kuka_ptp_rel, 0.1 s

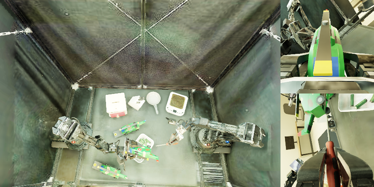R joints -24 -30 64 83 56 -38, -64 -182 199, -59 70 -40, 40 -18 -90, 13. L joints -22 11 48 -25 -56 55, -104 -2 172, -2 -99 -10, -73 9 -67, 52. Camera -216 -3 1244, 43 1 -90, 3 -100 0

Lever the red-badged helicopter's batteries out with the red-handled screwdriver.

R: PTP_REL {A1 0.09, A2 1.01, A3 -2.56, A4 -1.62, A5 -1.61, A6 1.16}
R: GRIP(0.0)
L: PTP_REL {A1 0.28, A2 -3.43, A3 1.69, A4 1.70, A5 2.34, A6 -1.49}
L: GRIP(10.9)
